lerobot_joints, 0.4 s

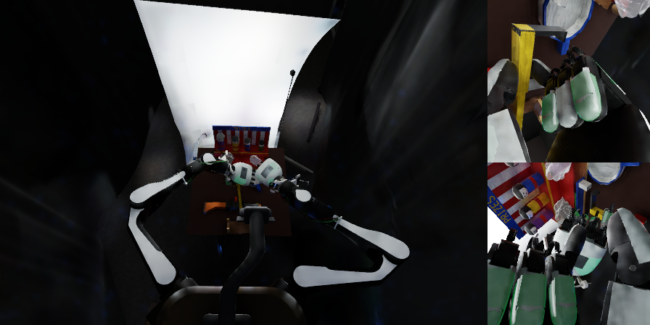R joints -7 -37 31 -87 -12 -3, 409 -125 188, 0 38 -92, -73 -64 -26, 28, tips 46 98 68, 47 46 73, 21 76 6, 35 74 -11, 48 72 -25. L joints 13 -85 89 120 -49 -20, 452 1 66, -26 7 -96, 2 -100 -8, 14, tips 31 -90 71, 31 -49 73, 20 -73 13, 36 -71 1, 49 -73 -16. Camera -101 -20 1123, 54 0 -84, 0 -100 1
{"right_j1.pos": -7.5, "right_j2.pos": -36.9, "right_j3.pos": 31.4, "right_j4.pos": -87.3, "right_j5.pos": -11.6, "right_j6.pos": -2.7, "right_grip.pos": 30, "right_thumb_x.pos": 45.5, "right_thumb_y.pos": 98.5, "right_thumb_z.pos": 68.4, "right_index_x.pos": 47.4, "right_index_y.pos": 45.8, "right_index_z.pos": 72.5, "right_middle_x.pos": 21.5, "right_middle_y.pos": 76.0, "right_middle_z.pos": 5.6, "right_ring_x.pos": 34.6, "right_ring_y.pos": 73.5, "right_ring_z.pos": -10.5, "right_little_x.pos": 48.1, "right_little_y.pos": 72.5, "right_little_z.pos": -25.0, "left_j1.pos": 13.3, "left_j2.pos": -85.2, "left_j3.pos": 88.6, "left_j4.pos": 120.1, "left_j5.pos": -49.2, "left_j6.pos": -20.2, "left_grip.pos": 14, "left_thumb_x.pos": 31.4, "left_thumb_y.pos": -89.8, "left_thumb_z.pos": 70.8, "left_index_x.pos": 31.2, "left_index_y.pos": -49.2, "left_index_z.pos": 73.1, "left_middle_x.pos": 19.9, "left_middle_y.pos": -73.0, "left_middle_z.pos": 13.4, "left_ring_x.pos": 35.8, "left_ring_y.pos": -71.5, "left_ring_z.pos": 1.3, "left_little_x.pos": 48.9, "left_little_y.pos": -72.9, "left_little_z.pos": -15.8}

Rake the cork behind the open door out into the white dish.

{"right_j1.pos": -12.3, "right_j2.pos": -37.9, "right_j3.pos": 30.9, "right_j4.pos": -99.5, "right_j5.pos": 3.3, "right_j6.pos": 2.8, "right_grip.pos": 28, "right_thumb_x.pos": 45.6, "right_thumb_y.pos": 97.6, "right_thumb_z.pos": 68.2, "right_index_x.pos": 47.4, "right_index_y.pos": 46.0, "right_index_z.pos": 72.4, "right_middle_x.pos": 21.5, "right_middle_y.pos": 76.0, "right_middle_z.pos": 5.6, "right_ring_x.pos": 34.6, "right_ring_y.pos": 73.5, "right_ring_z.pos": -10.5, "right_little_x.pos": 48.1, "right_little_y.pos": 72.5, "right_little_z.pos": -25.0, "left_j1.pos": 13.3, "left_j2.pos": -85.2, "left_j3.pos": 88.5, "left_j4.pos": 120.4, "left_j5.pos": -49.0, "left_j6.pos": -20.6, "left_grip.pos": 0, "left_thumb_x.pos": 31.4, "left_thumb_y.pos": -89.9, "left_thumb_z.pos": 70.8, "left_index_x.pos": 31.2, "left_index_y.pos": -49.1, "left_index_z.pos": 73.2, "left_middle_x.pos": 19.9, "left_middle_y.pos": -73.0, "left_middle_z.pos": 13.4, "left_ring_x.pos": 35.8, "left_ring_y.pos": -71.5, "left_ring_z.pos": 1.3, "left_little_x.pos": 48.9, "left_little_y.pos": -72.9, "left_little_z.pos": -15.8}
